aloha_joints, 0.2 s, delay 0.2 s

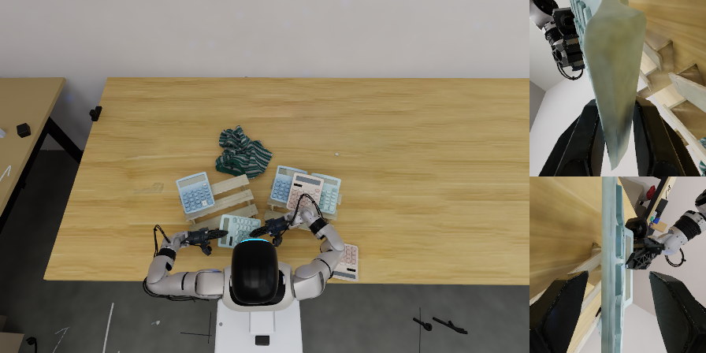R joints -42 -43 42 6 -73 -68 -18, 211 26 139, -21 91 -36, -42 24 87, 46. L joints -8 69 -30 6 93 -36 64, 224 135 121, 24 -96 -14, 48 24 -84, 16. Camera -166 -20 1192, 51 0 -86, 0 -100 0
[-0.138, 1.211, -0.529, 0.112, 1.631, -0.631, 1.114, 0.19, -0.732, -0.757, 0.734, 0.108, -1.266, -1.190, -0.313, 0.54]

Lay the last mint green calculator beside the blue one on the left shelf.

[-0.138, 1.211, -0.529, 0.112, 1.631, -0.631, 1.114, 0.00, -0.723, -0.754, 0.740, 0.104, -1.266, -1.187, -0.313, 0.55]
